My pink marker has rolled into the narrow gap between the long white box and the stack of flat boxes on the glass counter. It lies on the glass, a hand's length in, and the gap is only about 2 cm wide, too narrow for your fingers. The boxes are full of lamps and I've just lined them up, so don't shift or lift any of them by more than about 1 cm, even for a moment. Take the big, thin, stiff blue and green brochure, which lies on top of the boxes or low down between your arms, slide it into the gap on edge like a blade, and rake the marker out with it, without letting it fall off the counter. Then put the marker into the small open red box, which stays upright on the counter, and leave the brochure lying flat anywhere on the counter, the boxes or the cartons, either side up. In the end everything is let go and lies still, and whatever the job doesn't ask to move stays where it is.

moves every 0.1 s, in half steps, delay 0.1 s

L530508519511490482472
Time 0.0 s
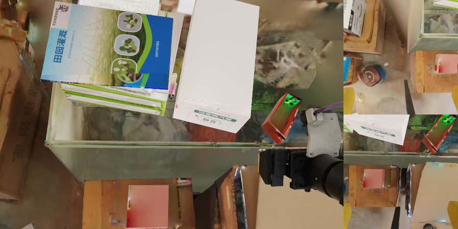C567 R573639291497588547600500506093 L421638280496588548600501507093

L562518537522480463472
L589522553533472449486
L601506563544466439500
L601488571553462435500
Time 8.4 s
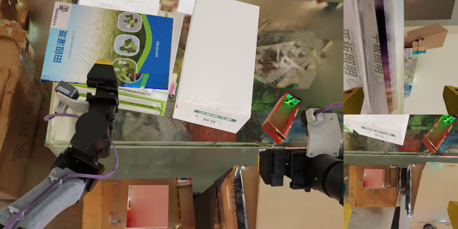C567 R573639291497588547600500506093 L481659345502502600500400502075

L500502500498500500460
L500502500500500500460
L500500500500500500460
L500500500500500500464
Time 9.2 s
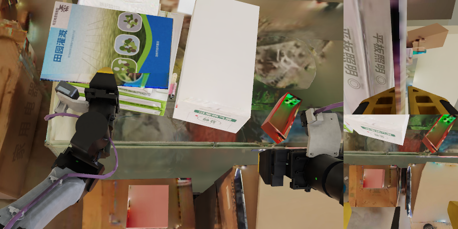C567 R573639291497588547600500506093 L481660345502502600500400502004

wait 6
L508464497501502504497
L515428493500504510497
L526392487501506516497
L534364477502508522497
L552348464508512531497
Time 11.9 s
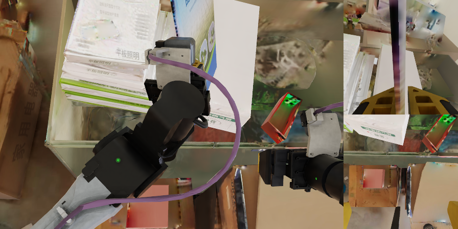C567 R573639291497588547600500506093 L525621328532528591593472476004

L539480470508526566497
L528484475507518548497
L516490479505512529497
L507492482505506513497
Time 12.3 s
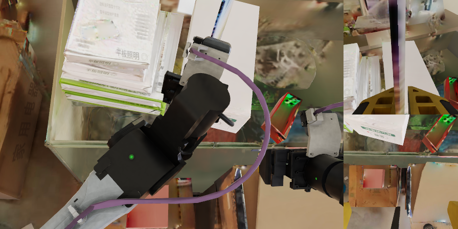C567 R573639291497588547600500506093 L530621326533536587594498465004

L506484489505502505497
L509476492508502499497
L509472494508502497497
L509468494509500494497
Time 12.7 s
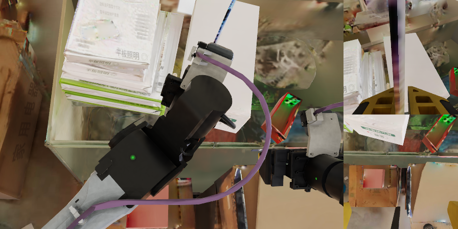C567 R573639291497588547600500506093 L529623325532539586593502464004

L509468494509500492497
L509466494509500492497
L509466494509500492497
L509466494511500492497
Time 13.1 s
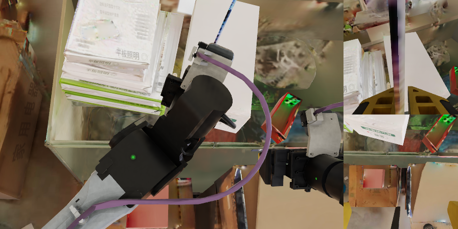C567 R573639291497588547600500506093 L529623325532540586593502464004

L509466494511500492497
L509464494511500492497
L509466494511500492497
L509466494510500490497
L509466494510500490497
L509466494510500490497
L509466494510500490497
L509466494510500490497
L509466494511500492497
L507468495509500492497
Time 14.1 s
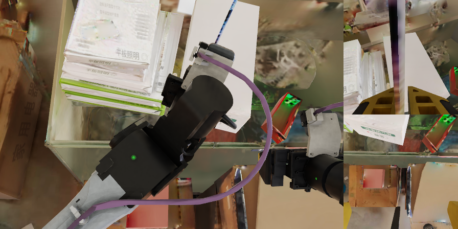C567 R573639291497588547600500506093 L530622325533539586593502464004

L501474496507498495497
L496478499505498495497
L494478501505498495497
L494478499505498495497
L487480529511492494497
L478484559515486493497
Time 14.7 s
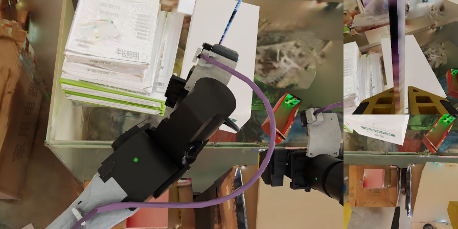C567 R573639291497588547600500506093 L531621325534537586593501463004

L479486563515486493497
L473498582517482495497
L466498594519478494497
L470486579519480494497
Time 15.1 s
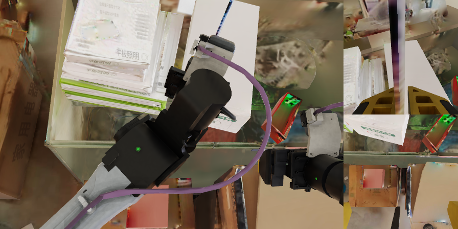C567 R573639291497588547600500506093 L530624333531532589594502467004

L469484573521482492497
L471482564521484492497
L474484560521484492497
L477492551515486495497
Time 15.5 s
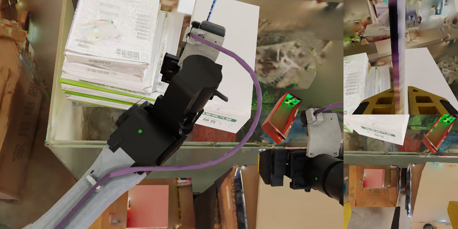C567 R573639291497588547600500506093 L528624341527527593596501472004

L478506545511486496497
L479508539510488498497
L478506537509488496497
L478512535508488499497
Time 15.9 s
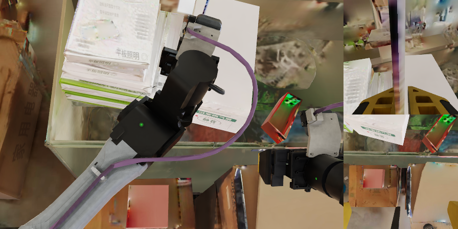C567 R573639291497588547600500506093 L527624346524521595597501475004

L480522534506490499497
L480528534504490501497
L482528534504490501497
L482524532504490501497
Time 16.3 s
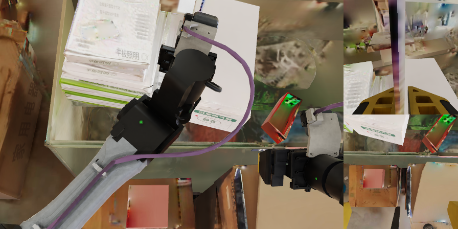C567 R573639291497588547600500506093 L526626349523519595597500477004

L483518528502490502497
L482516522502492502497
L481512520502492502497
L481508518502492500497
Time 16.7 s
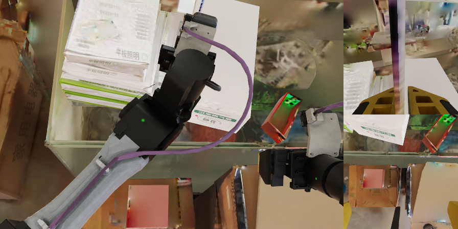C567 R573639291497588547600500506093 L526627350522519596597501477004

L481506518502492500497
L481508518502492500497
L481508518502492500497
L481508518502492500497
L481508518502492500497
L481510518502492500497
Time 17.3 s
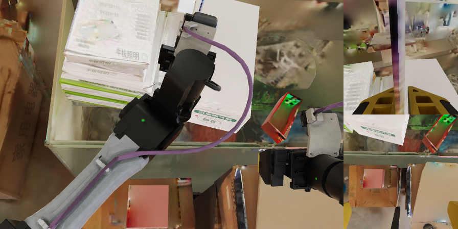C567 R573639291497588547600500506093 L526627350522518596597500478004

L484510515500492502497
L488512512500494502497
L490512510
L492510510
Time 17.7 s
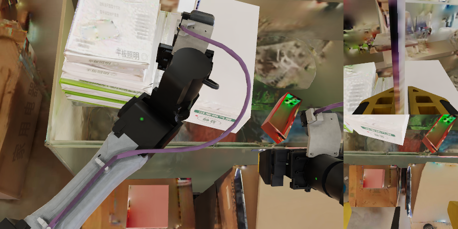C567 R573639291497588547600500506093 L525627351521517596598500479004

L492510510
L492510510
L492510510
L492510510
L492510510
L492510510
L492510510
L493508507
L495506505
hold
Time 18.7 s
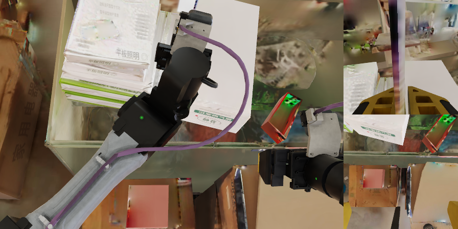C567 R573639291497588547600500506093 L524628352519517597598501481004

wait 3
L506514501498500500497
L513528504496500501497
L514546510494500501497
L513560514492500501497
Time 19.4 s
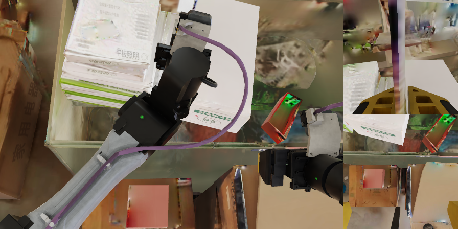C567 R573639291497588547600500506093 L524631353518518597598502481004

L511572516490500500497
L510578521490498500497
L508580523489498498497
L507580525491498496497
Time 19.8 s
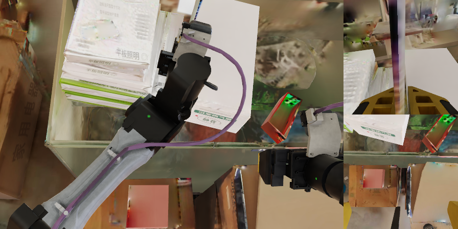C567 R573639291497588547600500506093 L526644356517524596598504482004

L503558518493498493497
L505548515495498493497
L506534513495500493497
L508530513497500492497
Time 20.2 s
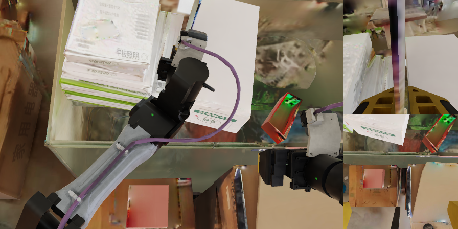C567 R573639291497588547600500506093 L526655359515529595598505483004

L508528511497500492497
L508514509499500492497
L505506507499500492497
L507500507500502490497
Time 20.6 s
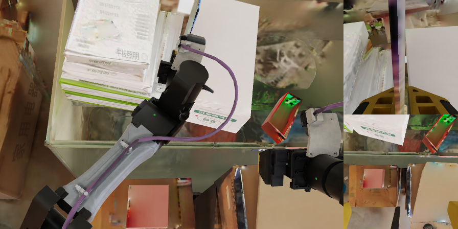C567 R573639291497588547600500506093 L526661360514531594598506483004

L505498507500502490497
L507502507500502490497
L507506507499502492497
L511510506499502492497
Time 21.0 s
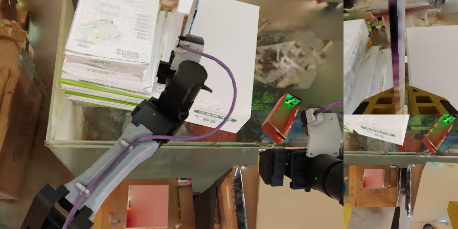C567 R573639291497588547600500506093 L525662361514531594599505484004

L511506504499502492497
L511496502499502492497
L509486502501502492497
L508482501501502492497
